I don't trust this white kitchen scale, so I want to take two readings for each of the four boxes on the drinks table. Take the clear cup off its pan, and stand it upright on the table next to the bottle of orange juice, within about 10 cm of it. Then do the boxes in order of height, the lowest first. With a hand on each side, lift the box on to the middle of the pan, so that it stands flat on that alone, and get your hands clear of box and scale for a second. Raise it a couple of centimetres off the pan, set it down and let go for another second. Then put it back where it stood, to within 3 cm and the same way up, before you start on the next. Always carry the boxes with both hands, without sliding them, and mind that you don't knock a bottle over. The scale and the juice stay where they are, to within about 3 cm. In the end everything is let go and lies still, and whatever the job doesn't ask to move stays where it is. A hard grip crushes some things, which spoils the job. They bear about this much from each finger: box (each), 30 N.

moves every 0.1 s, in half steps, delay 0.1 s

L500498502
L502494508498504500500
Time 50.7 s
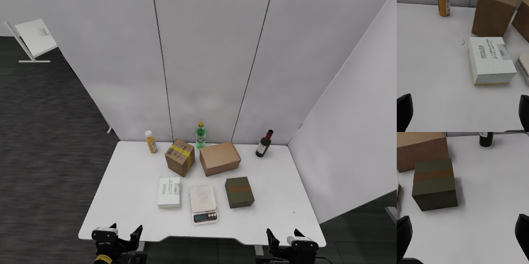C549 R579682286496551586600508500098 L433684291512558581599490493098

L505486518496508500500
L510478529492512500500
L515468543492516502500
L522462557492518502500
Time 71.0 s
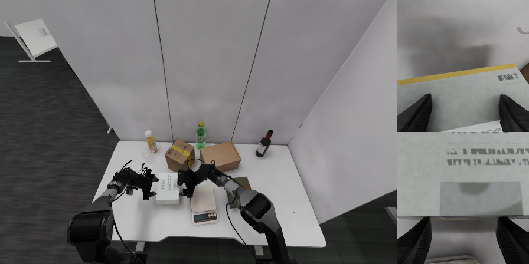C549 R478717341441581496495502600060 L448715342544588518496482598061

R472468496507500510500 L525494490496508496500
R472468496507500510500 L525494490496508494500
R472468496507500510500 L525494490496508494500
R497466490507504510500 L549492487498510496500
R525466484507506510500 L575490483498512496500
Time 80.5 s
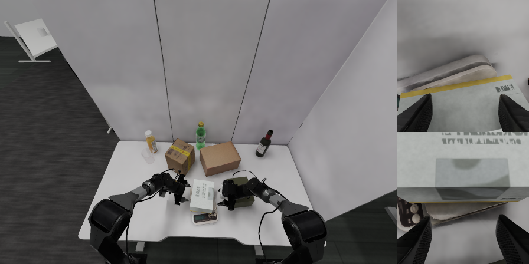C549 R528721331440579508514501599060 L487721337546588511513481597061

R510506495 L488508495
R510506495 L490508495
R508506496 L490508495
R508506498 L490508495
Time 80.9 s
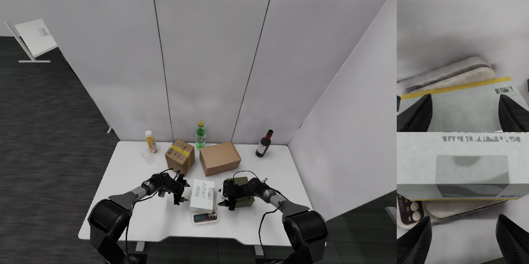C549 R528721331440579508514501599060 L487721337546588511513481597061

R506506498 L492506497
R504504498 L496504498
R502504498
hold
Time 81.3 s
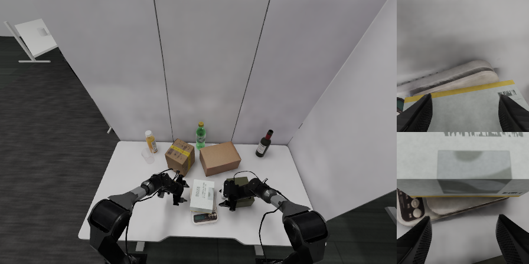C549 R529721330440580507513501599060 L486722336546588510513482598061

hold
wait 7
R474500508502502500500 L526500502
R449500515 L552500503500502502500
R449498517 L554498503
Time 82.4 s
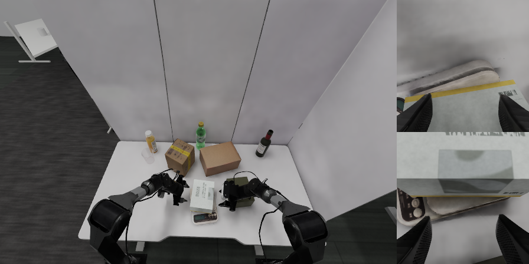C549 R528722330440580507513501599060 L487722336546588510513482598061

R459494517 L540498504
R475494514 L522500503
R485494511 L516500503502500500500
R487492509502502502500 L518498503502502498500
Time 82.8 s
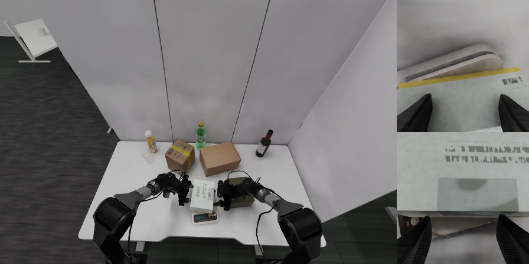C549 R523722331441580507513501599060 L492721335545589509514483598061

R484492507 L520496501
R480490507502498504500 L524494501502504496500
R478488505 L526492498
R478472507 L526480500
R480458507 L526468502504502496500
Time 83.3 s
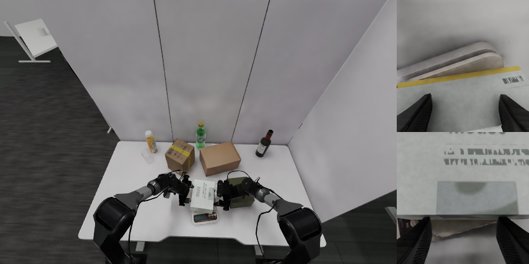C549 R522722331441580507513501599060 L493721335546588509514483598061

R480434505 L524442503504502494500
R478412501502500506500 L522420499504502494500
R478426499502500508500 L522434497504502496500
R478450499502500506500 L522456497
